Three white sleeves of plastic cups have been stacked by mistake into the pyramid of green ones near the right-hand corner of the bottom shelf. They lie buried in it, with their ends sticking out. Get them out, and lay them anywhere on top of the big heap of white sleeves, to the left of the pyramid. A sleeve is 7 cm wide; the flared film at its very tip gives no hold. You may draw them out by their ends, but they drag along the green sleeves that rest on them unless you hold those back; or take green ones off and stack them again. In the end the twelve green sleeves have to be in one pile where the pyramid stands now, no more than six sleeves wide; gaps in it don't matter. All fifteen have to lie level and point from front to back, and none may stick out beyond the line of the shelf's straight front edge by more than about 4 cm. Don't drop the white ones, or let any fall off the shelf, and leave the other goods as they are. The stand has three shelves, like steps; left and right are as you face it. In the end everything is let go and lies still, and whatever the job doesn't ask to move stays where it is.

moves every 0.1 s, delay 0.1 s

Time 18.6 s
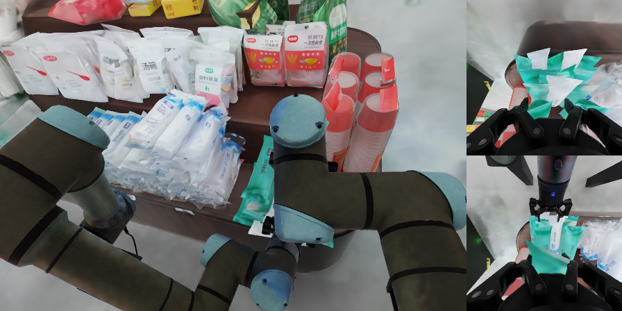C550 R520635340513593535406500534067 L510684333526565571406499534082

L472534510492500502500
L491530517496500501500
L506522522
L506515521
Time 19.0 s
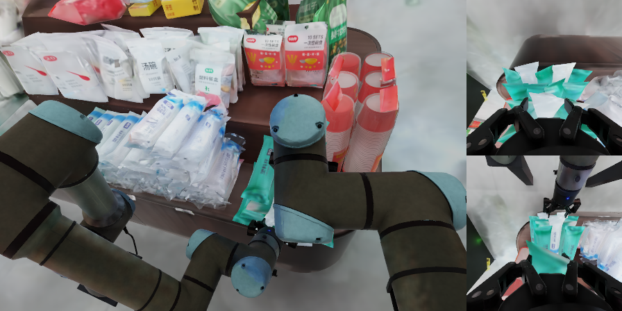C550 R520635340513593535406500534067 L503695338524571566406500535082

L506509518
L505507516
L503504509
L502502504
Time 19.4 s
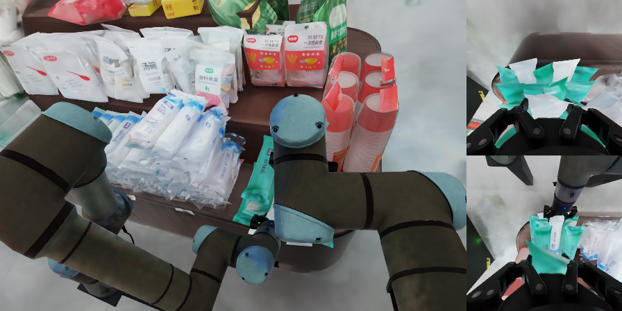C550 R520635340513593535406500534067 L505698344524571566406500535082

hold
hold
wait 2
L501499501500500500460
L500499500500500500460
